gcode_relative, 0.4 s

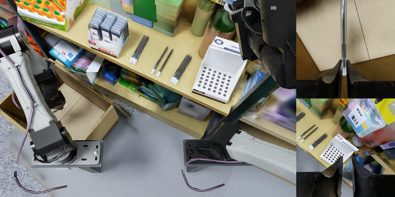R 177 -204 812, 90 0 -43, 17 -92 36, 15. L 249 380 202, -29 27 -92, 81 57 -8, 7. Camera -116 -5 1154, 39 -2 -92, -1 -100 1

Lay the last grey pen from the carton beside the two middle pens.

T1 G91 G1 X0.0 Y0.0 Z0.0 A0.0 B0.0 C0.0 S14.6
T2 G91 G1 X-19.7 Y-55.7 Z71.9 A0.9 B0.7 C-21.5 S0.0
